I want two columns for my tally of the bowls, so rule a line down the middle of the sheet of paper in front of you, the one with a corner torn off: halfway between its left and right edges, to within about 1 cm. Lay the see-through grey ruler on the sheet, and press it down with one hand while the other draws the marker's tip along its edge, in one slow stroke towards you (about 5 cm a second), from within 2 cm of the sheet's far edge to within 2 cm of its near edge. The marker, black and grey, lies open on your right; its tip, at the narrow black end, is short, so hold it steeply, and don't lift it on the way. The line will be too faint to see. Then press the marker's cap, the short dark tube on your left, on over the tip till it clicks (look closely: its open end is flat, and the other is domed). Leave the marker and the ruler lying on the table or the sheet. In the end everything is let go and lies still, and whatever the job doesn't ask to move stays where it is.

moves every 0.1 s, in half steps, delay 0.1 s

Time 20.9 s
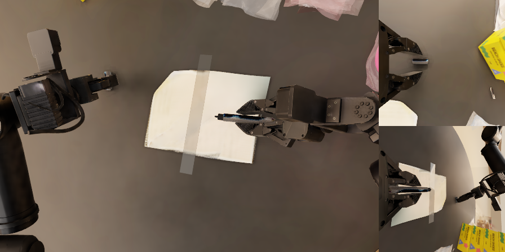C572 R481657273419558510512500599018e565591192 L395667304494591541599501511046e379616207

hold
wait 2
L494512501502502499500
L486526504
L485532498
L494528494e458490497
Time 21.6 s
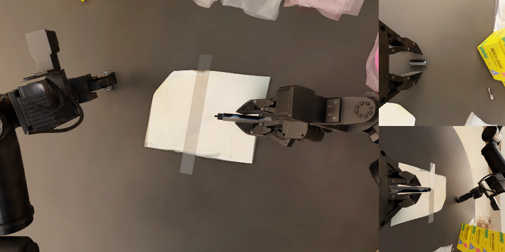C572 R481657274419558510512500599018e565591192 L394669305496590543599499511046e376616207

L501516494497502499460e465490500
L490512492498502504460
L497502499498500501464
L502502499498500501483
L502502499500502500484
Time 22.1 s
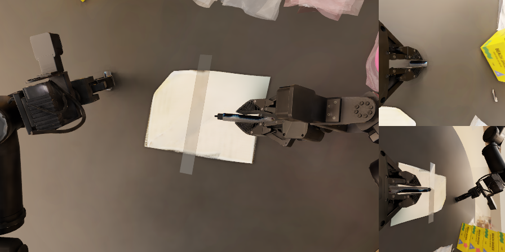C572 R481657274419558510512500599018e565591192 L393671305496591542599500511017e371614206

L502502496500502500484
L498502497
hold
hold
hold
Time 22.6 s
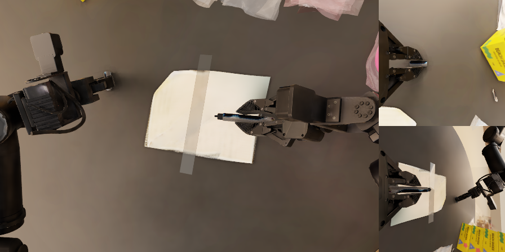C572 R481657274419558510512500599018e565591192 L393671305496590542599500510017e371614206

hold
L502478499
L503452498500502500490
L527436495502524499490
L548434487503544498490e450470526
L552456482503554501490e426460525
L544482475503560505490
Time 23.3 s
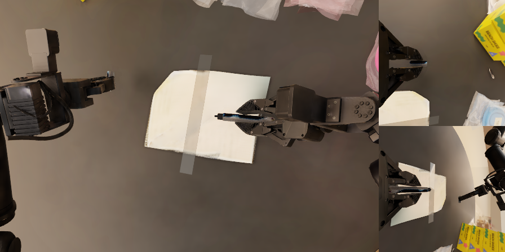C572 R481657274419558510512500599018e565591192 L402661301508591541599497487017e367611210

L550492474503562505490
L554490474502562503490
L556490472502562503490e429424541
L552490477505562504490e436416544
L546492476506562506490
